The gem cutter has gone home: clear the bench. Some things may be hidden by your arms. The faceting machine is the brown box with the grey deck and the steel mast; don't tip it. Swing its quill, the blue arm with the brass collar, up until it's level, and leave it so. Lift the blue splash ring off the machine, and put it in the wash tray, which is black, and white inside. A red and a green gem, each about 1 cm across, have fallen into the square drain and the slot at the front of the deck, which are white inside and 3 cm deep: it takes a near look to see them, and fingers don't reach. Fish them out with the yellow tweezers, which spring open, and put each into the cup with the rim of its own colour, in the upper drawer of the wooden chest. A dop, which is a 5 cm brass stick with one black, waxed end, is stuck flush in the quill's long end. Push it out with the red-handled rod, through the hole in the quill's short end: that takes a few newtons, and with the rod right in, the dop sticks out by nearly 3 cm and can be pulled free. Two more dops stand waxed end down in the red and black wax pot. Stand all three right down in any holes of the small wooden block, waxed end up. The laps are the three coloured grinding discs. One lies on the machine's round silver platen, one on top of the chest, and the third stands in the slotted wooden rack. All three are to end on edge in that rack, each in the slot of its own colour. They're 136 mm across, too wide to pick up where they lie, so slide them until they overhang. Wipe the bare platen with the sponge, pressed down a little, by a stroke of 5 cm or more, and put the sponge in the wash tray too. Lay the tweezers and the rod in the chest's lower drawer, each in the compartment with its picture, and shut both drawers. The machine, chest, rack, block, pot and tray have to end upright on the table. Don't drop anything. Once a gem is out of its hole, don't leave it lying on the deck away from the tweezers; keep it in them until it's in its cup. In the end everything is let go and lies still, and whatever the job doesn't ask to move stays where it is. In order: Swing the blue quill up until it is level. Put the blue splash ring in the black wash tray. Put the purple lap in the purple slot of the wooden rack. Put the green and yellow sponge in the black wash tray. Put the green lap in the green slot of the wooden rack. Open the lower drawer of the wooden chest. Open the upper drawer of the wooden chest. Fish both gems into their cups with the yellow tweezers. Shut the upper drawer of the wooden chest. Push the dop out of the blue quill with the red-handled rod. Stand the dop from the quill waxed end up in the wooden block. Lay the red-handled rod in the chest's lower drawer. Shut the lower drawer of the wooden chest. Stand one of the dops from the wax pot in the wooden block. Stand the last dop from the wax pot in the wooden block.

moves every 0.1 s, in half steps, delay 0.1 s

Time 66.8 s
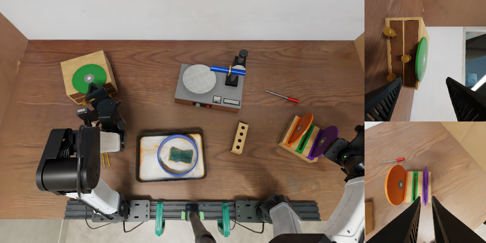C570 R627661287533580550584499446022 L420673343444520581486402514082

L504510485493502504500
L503506487495502503500
L504500494
L503496496
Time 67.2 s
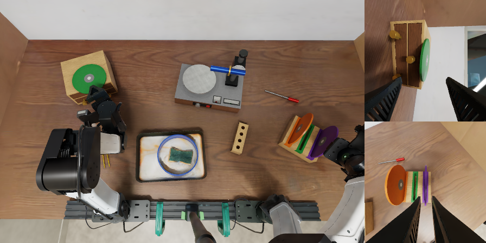C570 R627661287533580550584499446022 L420675341444521580487402517082

L504492500
L503492501
L503492501
L503492501
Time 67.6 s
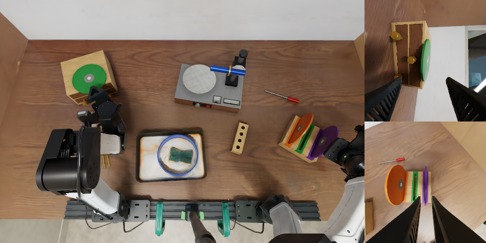C570 R627661287533580550584499446022 L420675341444522580488402518082

L503496501
hold
hold
hold
